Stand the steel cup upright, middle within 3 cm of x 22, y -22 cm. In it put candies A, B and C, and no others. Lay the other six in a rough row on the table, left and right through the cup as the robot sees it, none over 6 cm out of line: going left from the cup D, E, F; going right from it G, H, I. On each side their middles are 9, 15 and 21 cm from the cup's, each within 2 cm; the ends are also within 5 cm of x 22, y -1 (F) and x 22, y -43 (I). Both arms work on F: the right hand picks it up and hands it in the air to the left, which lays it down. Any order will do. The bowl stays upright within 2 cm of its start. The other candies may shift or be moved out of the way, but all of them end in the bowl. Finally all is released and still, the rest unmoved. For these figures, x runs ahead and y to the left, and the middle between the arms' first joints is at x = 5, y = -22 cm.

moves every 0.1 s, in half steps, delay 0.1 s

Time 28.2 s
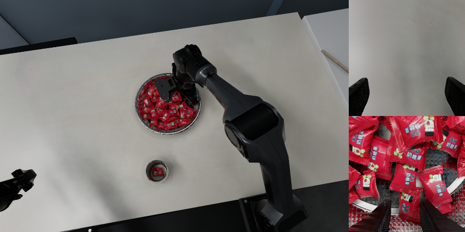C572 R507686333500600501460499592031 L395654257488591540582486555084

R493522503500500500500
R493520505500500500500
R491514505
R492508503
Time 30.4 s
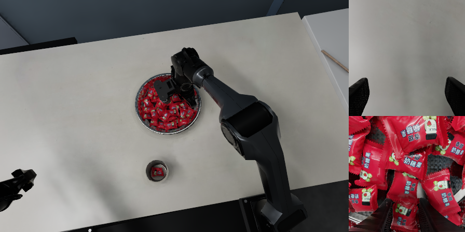C572 R506690333500600500461500592028 L395654257488591540582486555084

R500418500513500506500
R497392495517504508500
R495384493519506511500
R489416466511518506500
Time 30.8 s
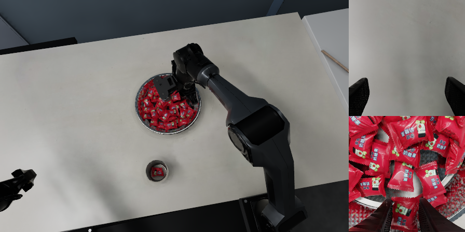C572 R506678333496600507462492592028 L395654257488591540582486555084

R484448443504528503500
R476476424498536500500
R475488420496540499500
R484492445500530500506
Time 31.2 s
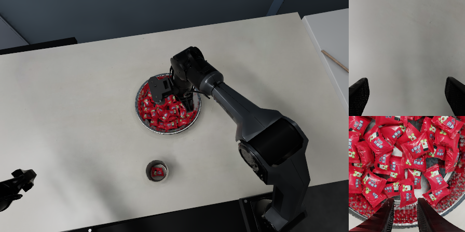C572 R503670323495600509477491597025 L395654257488591540582486555084

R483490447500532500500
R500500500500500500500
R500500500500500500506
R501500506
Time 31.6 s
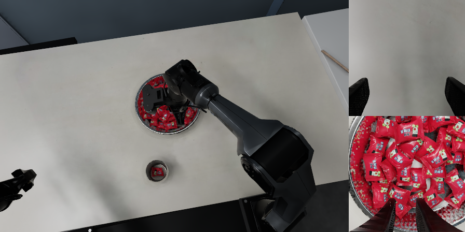C572 R500670315497600508488492599021 L395654257488591540582486555084

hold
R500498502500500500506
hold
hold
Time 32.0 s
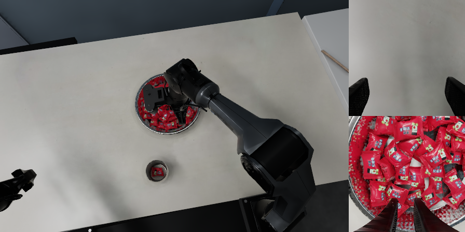C572 R501670316497600508487492599017 L395654257488591540582486555084

R500500502500500500506
hold
hold
R500498502500500500506
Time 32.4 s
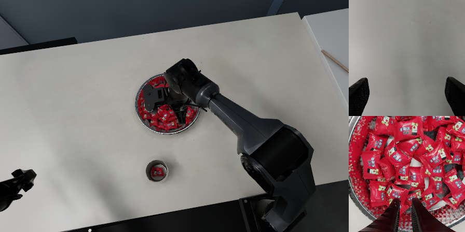C572 R501670316497600508487492599013 L395654257488591540582486555084

hold
hold
R502500500500500500506
hold
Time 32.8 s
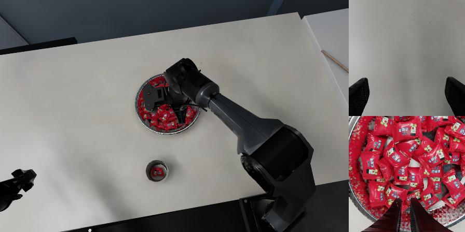C572 R500669316496600508487492599009 L395654257488591540582486555084

hold
R502502500500500500506
hold
hold
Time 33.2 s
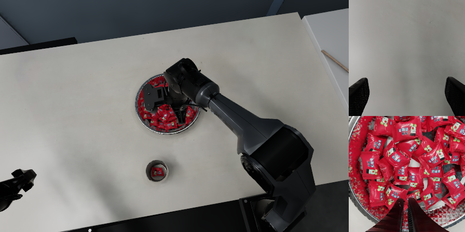C572 R500669316496600508487492599004 L395654257488591540582486555084

R502502500500500500506
hold
hold
R500500500500500500506
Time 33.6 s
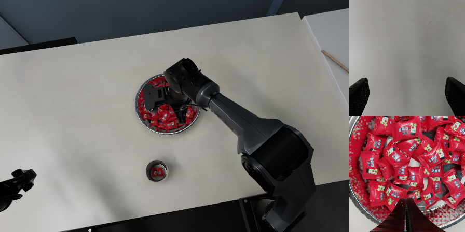C572 R501669316496600508488492599001 L395654257488591540582486555084

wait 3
R506508515500484498540
R514516528501468496540
R518522541501456496528
R520522547501450496508
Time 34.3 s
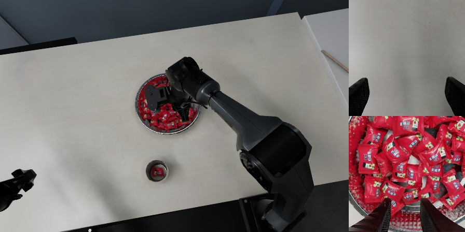C572 R502671318497600507478493597035 L395654257488591540582486555084

R510514532500466498500
R508510527500468498500
R507510525498470498500
R508510527498468498500
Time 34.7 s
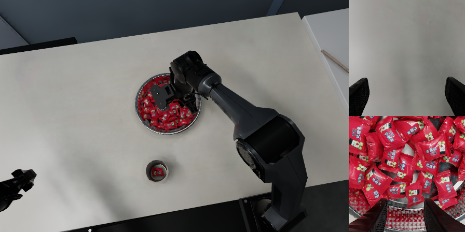C572 R505675324497600507458493590039 L395654257488591540582486555084

R506508517498478498500
R507506511498482498500
R505504509498484498500
R507504511498482498500
